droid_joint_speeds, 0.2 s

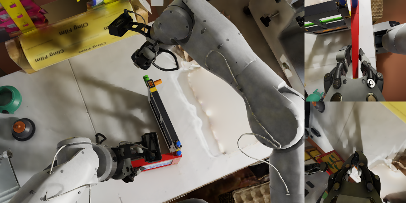R joints 37 -76 -48 -45 67 -19 73, 577 -109 184, 8 48 -87, 56 -75 -36, 0. L joints 116 72 -128 -112 -15 -37 -10, 318 -10 151, -9 -51 -85, -98 18 -1, 19. Camera 200 2 1063, 28 -12 -95, -39 -92 0

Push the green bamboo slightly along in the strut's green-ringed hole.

[-0.17, -0.05, 0.04, 0.27, 0.08, 0.01, 0.08, 1.00, 0.04, -0.05, -0.05, 0.00, 0.00, 0.02, -0.08, 0.96]
